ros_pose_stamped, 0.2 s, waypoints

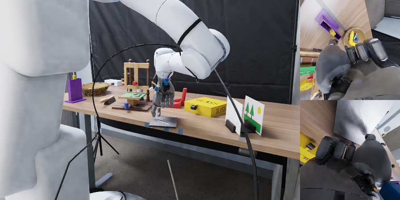R 350 -141 20, -25 -1 -97, -97 -2 25, 44, tips -49 -139 237, -46 -190 237, -20 -146 137, 1 -147 132, 19 -153 122. L 439 460 198, -1 14 -99, 100 9 0, 35, tips -36 148 233, -35 191 234, -8 146 136, 12 148 131, 31 154 121. Camera -554 -615 336, 85 48 -23, 50 -87 1
right_pose: {position: {x: 0.3498, y: -0.1410, z: 0.0200}, orientation: {x: 0.709, y: -0.694, z: -0.088, w: 0.090}}
right_gripper: {position: 0.0443}
right_thumb: {thumb_x: -0.0494, thumb_y: -0.1391, thumb_z: 0.2371}
right_index: {index_x: -0.0464, index_y: -0.1904, index_z: 0.2368}
right_middle: {middle_x: -0.0203, middle_y: -0.1457, middle_z: 0.1370}
right_ring: {ring_x: 0.0006, ring_y: -0.1468, ring_z: 0.1322}
right_little: {little_x: 0.0195, little_y: -0.1534, little_z: 0.1219}
left_pose: {position: {x: 0.4390, y: 0.4601, z: 0.1979}, orientation: {x: -0.674, y: -0.735, z: -0.048, w: 0.049}}
left_gripper: {position: 0.0349}
left_thumb: {thumb_x: -0.0359, thumb_y: 0.1477, thumb_z: 0.2333}
left_index: {index_x: -0.0346, index_y: 0.1906, index_z: 0.2340}
left_middle: {middle_x: -0.0079, middle_y: 0.1462, middle_z: 0.1364}
left_ring: {ring_x: 0.0125, ring_y: 0.1478, ring_z: 0.1305}
left_little: {little_x: 0.0310, little_y: 0.1535, little_z: 0.1207}

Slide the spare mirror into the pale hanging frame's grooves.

right_pose: {position: {x: 0.3458, y: -0.1421, z: 0.0195}, orientation: {x: 0.708, y: -0.694, z: -0.089, w: 0.093}}
right_gripper: {position: 0.0474}
right_thumb: {thumb_x: -0.0493, thumb_y: -0.1393, thumb_z: 0.2370}
right_index: {index_x: -0.0462, index_y: -0.1900, index_z: 0.2367}
left_pose: {position: {x: 0.4105, y: 0.4523, z: 0.1888}, orientation: {x: -0.711, y: -0.695, z: -0.078, w: 0.077}}
left_gripper: {position: 0.0372}
left_thumb: {thumb_x: -0.0357, thumb_y: 0.1482, thumb_z: 0.2332}
left_index: {index_x: -0.0344, index_y: 0.1902, index_z: 0.2339}
left_middle: {middle_x: -0.0079, middle_y: 0.1463, middle_z: 0.1363}
